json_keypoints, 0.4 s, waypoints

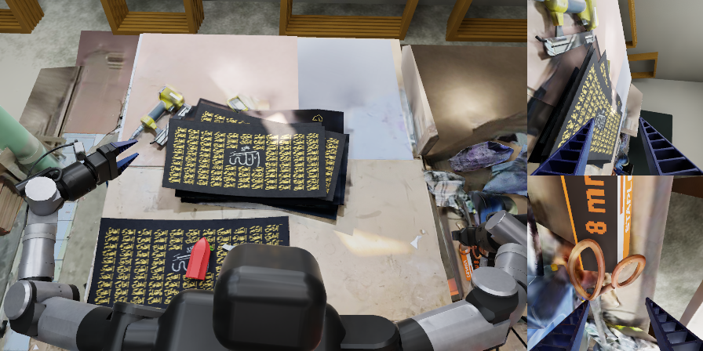R 376 -648 9, 22 -11 -97, -8 99 -12, 67. L 514 400 199, 79 -53 -32, 26 -19 95, 55. Camera 3 -20 1156, 42 3 -90, 7 -100 0
{"right": {"points": [349.9, -634.9, 125.6, 379.2, -690.4, 14.4, 372.5, -604.7, 3.7]}, "left": {"points": [419.5, 463.2, 237.1, 523.7, 392.8, 234.3, 504.2, 407.2, 162.8]}}

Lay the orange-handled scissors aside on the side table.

{"right": {"points": [349.9, -640.3, 120.1, 376.5, -670.5, 5.8, 374.3, -637.6, 1.5]}, "left": {"points": [419.6, 463.2, 236.7, 523.9, 392.6, 234.6, 504.1, 407.3, 161.8]}}
